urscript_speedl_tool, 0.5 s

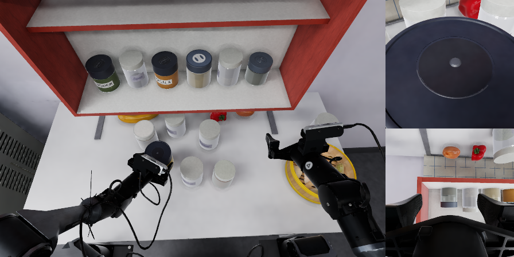R 261 549 298, -12 49 87, -99 0 -14, 98. L -125 703 289, 44 49 75, 87 0 -50, 84. Camera 803, -1 86 51, 100 1 0

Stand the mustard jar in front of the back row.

speedl(in_tool([0.000, 0.000, 0.000, 0.00, 0.00, 0.00]), a=5) # right
rq_move(0) # right
speedl(in_tool([0.265, 0.008, -0.002, 0.02, 0.00, -0.01]), a=5) # left
rq_move(142) # left
